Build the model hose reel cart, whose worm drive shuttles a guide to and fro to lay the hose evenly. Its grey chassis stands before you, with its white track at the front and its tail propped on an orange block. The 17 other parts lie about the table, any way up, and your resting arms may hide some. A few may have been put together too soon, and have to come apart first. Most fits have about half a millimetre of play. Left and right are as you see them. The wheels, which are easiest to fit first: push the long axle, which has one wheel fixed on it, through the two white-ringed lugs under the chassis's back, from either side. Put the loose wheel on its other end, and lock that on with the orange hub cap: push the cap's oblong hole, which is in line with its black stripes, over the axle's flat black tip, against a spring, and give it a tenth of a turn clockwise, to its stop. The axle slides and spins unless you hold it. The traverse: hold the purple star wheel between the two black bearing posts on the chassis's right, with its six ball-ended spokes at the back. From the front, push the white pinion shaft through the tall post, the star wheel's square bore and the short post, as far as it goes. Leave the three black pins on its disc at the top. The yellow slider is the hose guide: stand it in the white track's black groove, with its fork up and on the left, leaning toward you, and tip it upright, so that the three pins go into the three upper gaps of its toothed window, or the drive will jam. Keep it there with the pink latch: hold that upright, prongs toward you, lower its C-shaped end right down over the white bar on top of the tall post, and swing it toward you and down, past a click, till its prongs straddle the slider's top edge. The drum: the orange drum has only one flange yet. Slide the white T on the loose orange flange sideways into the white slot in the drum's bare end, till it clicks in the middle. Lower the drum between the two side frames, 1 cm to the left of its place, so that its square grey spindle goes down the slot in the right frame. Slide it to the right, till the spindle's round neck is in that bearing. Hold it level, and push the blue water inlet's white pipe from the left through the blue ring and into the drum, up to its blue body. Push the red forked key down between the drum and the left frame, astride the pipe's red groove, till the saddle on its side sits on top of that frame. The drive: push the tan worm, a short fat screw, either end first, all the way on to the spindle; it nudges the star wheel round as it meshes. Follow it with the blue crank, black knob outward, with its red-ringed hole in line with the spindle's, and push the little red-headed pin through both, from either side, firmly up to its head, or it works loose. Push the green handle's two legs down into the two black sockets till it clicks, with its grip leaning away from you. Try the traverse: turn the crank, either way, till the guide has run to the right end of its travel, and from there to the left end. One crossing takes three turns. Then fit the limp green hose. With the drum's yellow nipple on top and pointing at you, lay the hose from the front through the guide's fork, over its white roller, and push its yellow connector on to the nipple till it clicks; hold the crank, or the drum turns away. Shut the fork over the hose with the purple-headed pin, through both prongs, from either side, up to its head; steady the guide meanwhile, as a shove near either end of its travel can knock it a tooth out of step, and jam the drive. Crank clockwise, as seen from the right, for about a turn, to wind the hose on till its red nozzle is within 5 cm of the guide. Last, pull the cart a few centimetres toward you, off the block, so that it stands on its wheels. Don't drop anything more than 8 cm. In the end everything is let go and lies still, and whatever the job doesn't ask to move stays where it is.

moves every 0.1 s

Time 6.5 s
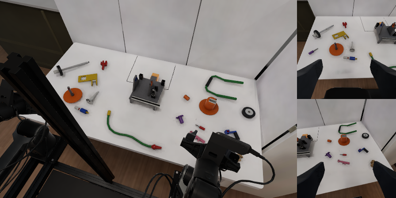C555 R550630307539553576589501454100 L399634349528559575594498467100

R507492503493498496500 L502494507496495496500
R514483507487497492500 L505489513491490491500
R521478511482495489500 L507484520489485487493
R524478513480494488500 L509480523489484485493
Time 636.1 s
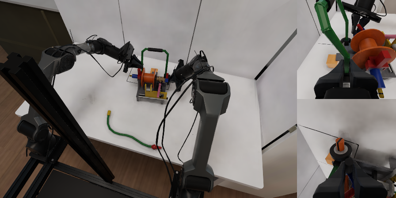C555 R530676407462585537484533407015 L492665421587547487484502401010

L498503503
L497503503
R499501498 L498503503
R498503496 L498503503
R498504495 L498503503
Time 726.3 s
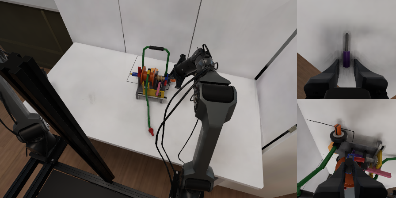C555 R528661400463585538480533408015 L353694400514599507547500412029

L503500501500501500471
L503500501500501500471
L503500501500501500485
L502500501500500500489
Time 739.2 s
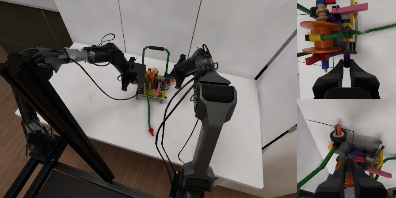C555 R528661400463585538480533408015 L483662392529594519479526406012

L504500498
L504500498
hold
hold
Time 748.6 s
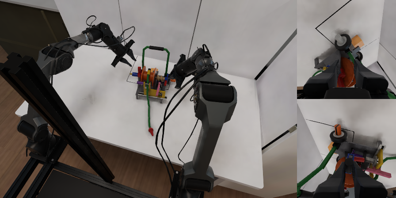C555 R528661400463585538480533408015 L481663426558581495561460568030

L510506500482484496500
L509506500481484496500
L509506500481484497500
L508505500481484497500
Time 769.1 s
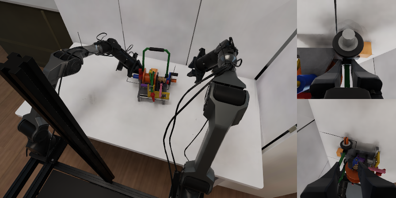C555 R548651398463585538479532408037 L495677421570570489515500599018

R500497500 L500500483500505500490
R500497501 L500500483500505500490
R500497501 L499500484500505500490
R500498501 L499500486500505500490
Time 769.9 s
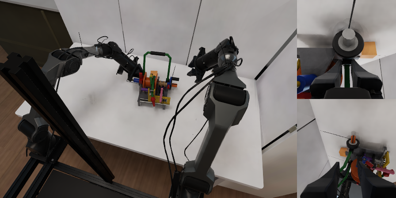C555 R548650398463585538480532408037 L495678415570570486517502598018

L497497501503503500490
L497497501503503500490
L497497501503503500490
L497497501502503500490
L498497501502503500490
L498497501502503500490
L498497501502503500490
L498497501
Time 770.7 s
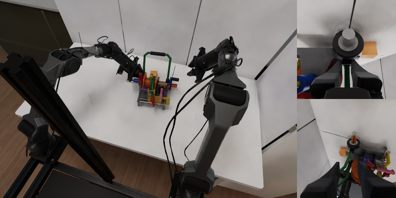C555 R548650398463585538480532408037 L495678414570570485518502598018

L499497502
L499497503
L499497504
L499497504
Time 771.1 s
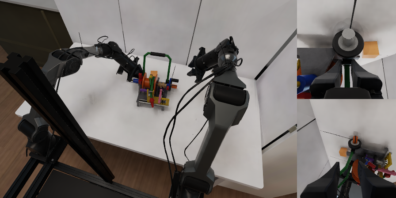C555 R548650398463585538480532408037 L495678414570570484520502598018

L499498504
L499498503
L499498503
L499498503
L499498503
L499498503
L500498503
L500498503
L500498502
L498499497
L497500491
L495501486
L494503483
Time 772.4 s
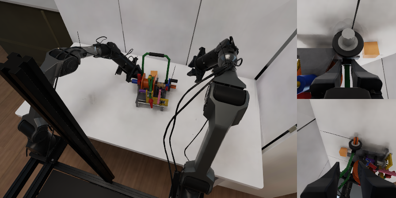C555 R548650398463585538480532408037 L493677413570570486519501598018

L497503485
L499503484
L500504484
L501504483
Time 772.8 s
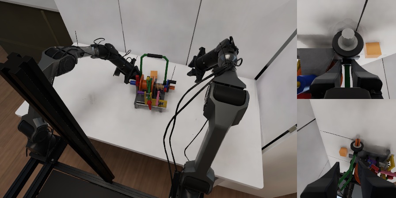C555 R548650398463585538480532408037 L491677410570571487519499598018

L502504484
L502504484
L503505482
L503505480
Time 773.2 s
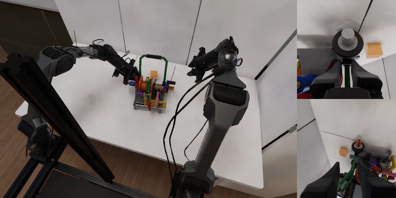C555 R548650398463585538480532408037 L490677409570571488518499598018

L503505480
L504505482
L505505483498502500490
L506505485498502501490
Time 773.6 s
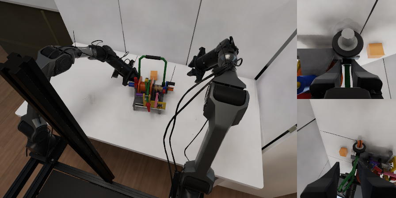C555 R548650398463585538480532408037 L490677408570570488518499598018

L506505486498502500490
L506505486497502500490
L506505486497502501490
L506505487498502501490
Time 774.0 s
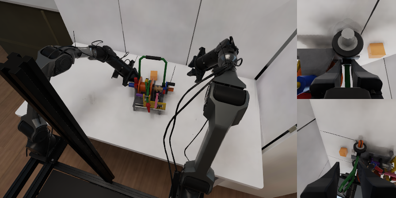C555 R548650398463585538480532408037 L490677407570571487519499598018

L505504489
L503503493
L501502498
hold
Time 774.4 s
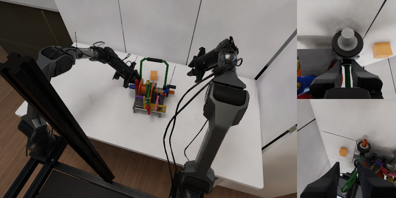C555 R548650398463585538480532408037 L491678404569571486521499598018

hold
hold
L498502498
L496503495498498500490
L496502491
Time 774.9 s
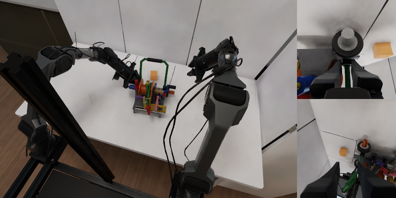C555 R548650398463585538480532408037 L491678403569571486521499598018

L497502489
L498501492
L499501495
L499502498499500500519
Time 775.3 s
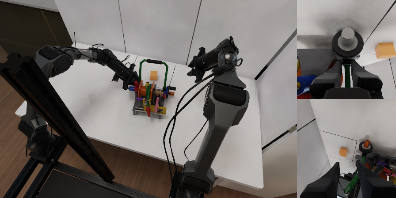C555 R548650398463585538480532408037 L491678401570570486520500598018

L499502498499500500519
L499501498499499501515
L496501503497496501500
L495501505496495501500
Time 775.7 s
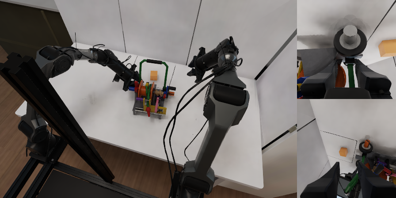C555 R548650398463585538480532408037 L492678399569570485524498597036

L495502505497496501500
L496502504498497501500
L497501503
L498501503
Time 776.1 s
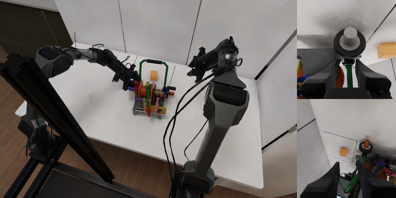C555 R548650398463585538480532408037 L491678400569570485521500598036

L487491505
L477481506
L474474513503500500500
L477471521505500500500
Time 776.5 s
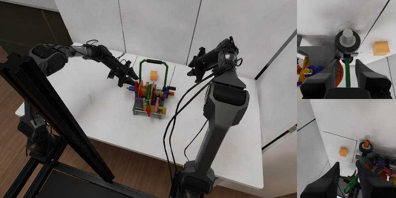C555 R548650398463585538480532408037 L485673402569571485520500598036

L491479530508499501512
L505486537510499501512
L512490541511498501507
L521503537505497499506
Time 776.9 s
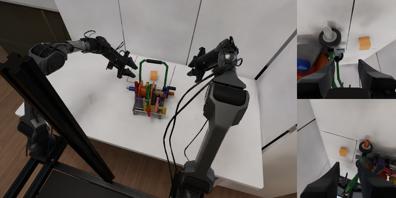C555 R548650398463585538480532408037 L484667413569572493519491598047

L527513532499495498506
L531518526496494497500
L525514515496496497500
L523512510496497497505
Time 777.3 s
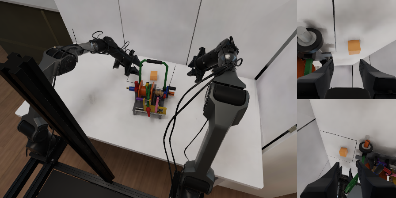C555 R548650398463585538480532408037 L491673423570571496512493599054

L522510508496498497505
L521509508496497496500
L519508506496497497500
L517506504497498497500
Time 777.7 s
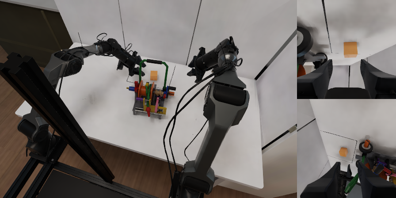C555 R548650398463585538480532408037 L496677427572570496509497600057

L516503503498499497500
L514502502499499497500
L514502502499499497500
L513503502498499497500
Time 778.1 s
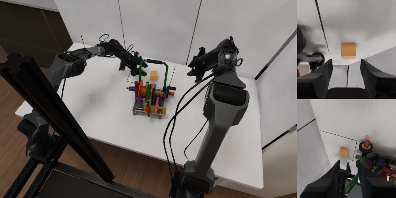C555 R548650398463585538480532408037 L498679428573568496507498600057

L514503502498499497500
L511501501
L509499499
L508497498
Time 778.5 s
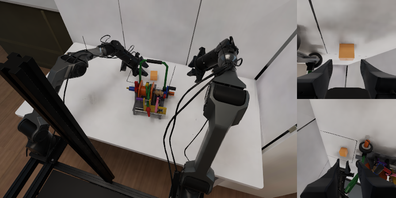C555 R548650398463585538480532408037 L499681429573568496506500600057

L508497498
L507497498
L507498497
L506498497
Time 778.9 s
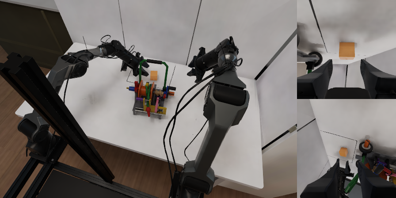C555 R548650398463585538480532408037 L500680429574567496506500600057

L504499499
hold
hold
hold
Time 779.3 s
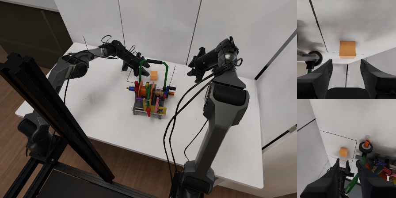C555 R548650398463585538480532408037 L501680428574567495506500600057

hold
L506506500
L513513501
L517517500
L517517499
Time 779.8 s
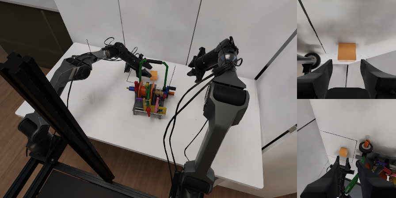C555 R548650398463585538480532408037 L505683428575566495507501600057

L511512500
L508509502
L506508503
L504506503
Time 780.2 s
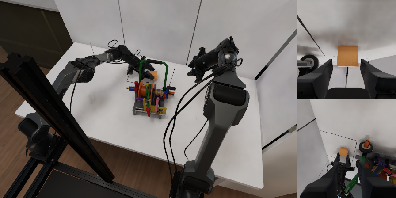C555 R548650398463585538480532408037 L508686428575566494507501600057

L502505502
L501503502
L500501502
L500501502
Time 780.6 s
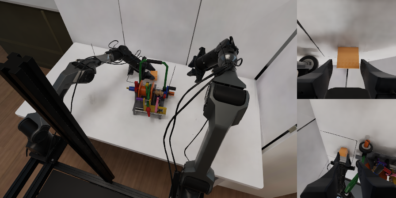C555 R548650398463585538480532408037 L509687428575566494507501600057

L499501502502499501460
L499501502502499501460
L499501501501499501460
L499500501501500501461
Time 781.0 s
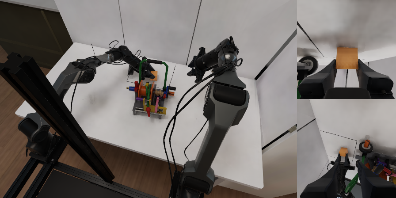C555 R548650398463585538480532408037 L509687428575566495506501600040

L499500500501500501461
L499500500501500501461
L499499497500504501490
L499498494500509500490
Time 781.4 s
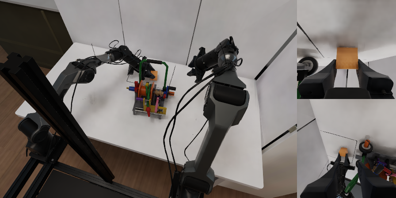C555 R548650398463585538480532408037 L509687428574567496506499600040

L499497494500510500490
L499499492499510500490
L498501492499510500490
L498502493499509500490
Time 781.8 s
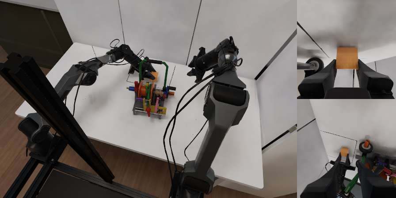C555 R548650398463585538480532408037 L510687426573567488517499599040

L498501495499507500490
L497501498499504500490
L497501499
L497501500
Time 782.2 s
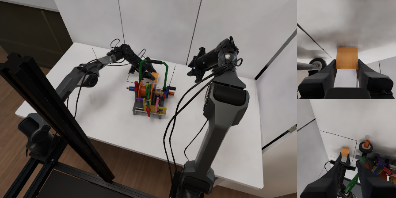C555 R548650398463585538480532408037 L510687424572567484523498597040

L497501500
L497501500
L497501500
L497501501
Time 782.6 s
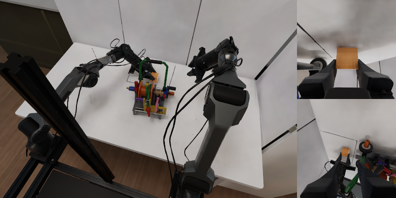C555 R548650398463585538480532408037 L509687424572567484523499597040

L498500501
L499500500
hold
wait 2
L501500500499499500521
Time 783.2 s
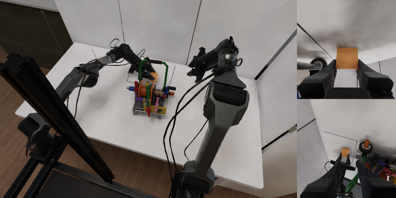C555 R548650398463585538480532408037 L509687424572567483523499597040

L501501500499499500521
L500500500500500500519
hold
hold
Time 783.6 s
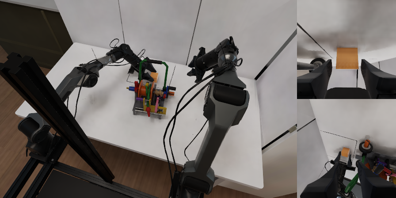C555 R548650398463585538480532408037 L509687424572567483523500597060

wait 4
L491491502
L482482504
L475474506
L473467510
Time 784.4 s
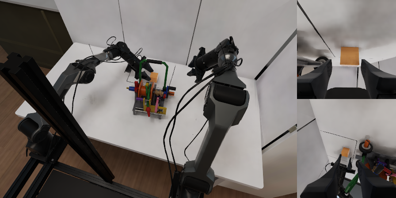C555 R548650398463585538480532408037 L503684425571568482523501597060

L469465507
L465465503
L460464498
L457463496
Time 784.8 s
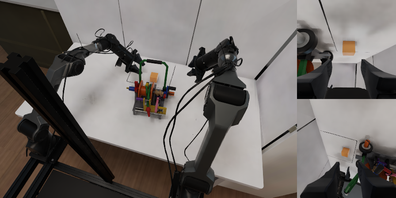C555 R548650398463585538480532408037 L491674427572568483522501598060

L455462495
L454462495
L454462495
L454462494501501500500
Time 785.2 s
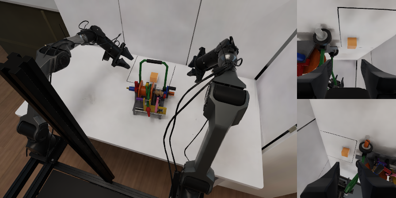C555 R548650398463585538480532408037 L478663426572567484522500598060

L469473495
L484485496
L496495496
L500500496
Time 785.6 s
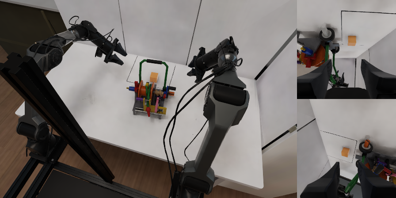C555 R548650398463585538480532408037 L470656426573567485521499598060

L500499497
L500499497
L501499497
L501498498
